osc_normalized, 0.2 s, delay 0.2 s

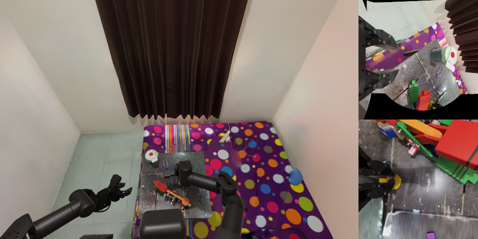R 476 -94 31, 0 0 -100, 99 11 0, 14. L 390 259 154, 56 -33 -76, -50 -87 0, 51. Camera -40 -46 1335, 65 -2 -76, 0 -100 2

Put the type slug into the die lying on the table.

[0.005, 0.000, 0.010, 0.000, 0.000, 0.000, 0.48, 0.000, 0.000, 0.000, 0.000, 0.000, 0.000, 0.07]
